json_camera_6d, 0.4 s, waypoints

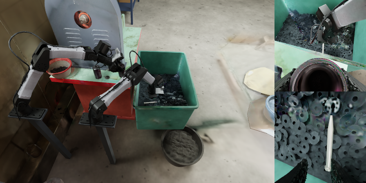R 126 42 1369, 6 46 89, 15 88 -46, 32. L -106 -163 1078, 76 29 59, 20 75 -63, 54. Camera 1258, 0 -66 -75
{"right": {"position": [0.126, 0.042, 1.369], "rotation": [0.987, -0.159, 0.014, 0.148, 0.876, -0.460], "gripper": 0.032}, "left": {"position": [-0.106, -0.163, 1.078], "rotation": [0.623, -0.593, -0.509, 0.203, 0.752, -0.627], "gripper": 0.054}}

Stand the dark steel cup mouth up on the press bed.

{"right": {"position": [0.138, 0.065, 1.381], "rotation": [0.981, -0.180, -0.067, 0.117, 0.837, -0.534], "gripper": 0.032}, "left": {"position": [-0.119, -0.139, 1.111], "rotation": [0.680, -0.591, -0.433, 0.232, 0.735, -0.638], "gripper": 0.013}}
